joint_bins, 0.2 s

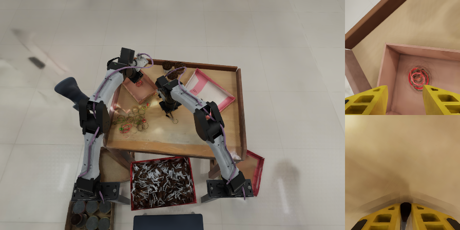R joints 34 141 121 -65 0 5, 411 -35 13, 7 4 -100, 48 -88 0, 10. L joints -15 140 130 -44 0 30, 593 146 111, 57 -16 -80, -62 -73 -29, 35. Camera -107 -20 970, 46 -3 -89, -2 -100 2

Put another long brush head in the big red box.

128 118 119 133 128 128 0 128 128 129 127 128 128 93
